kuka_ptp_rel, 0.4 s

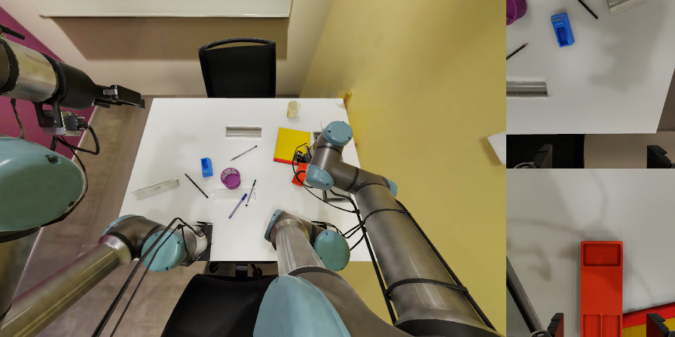R joints 66 -106 144 -131 -90 1, 334 -264 82, 6 -3 -100, 42 91 0, 78. L joints 72 -127 111 -103 -82 -15, 374 320 439, 50 -1 -86, 2 100 0, 88. Camera 71 -14 764, 35 0 -94, 0 -100 0

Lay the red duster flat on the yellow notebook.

R: PTP_REL {A1 -0.53, A2 -1.31, A3 0.76, A4 0.03, A5 0.21, A6 -0.24}
R: GRIP(78.1)
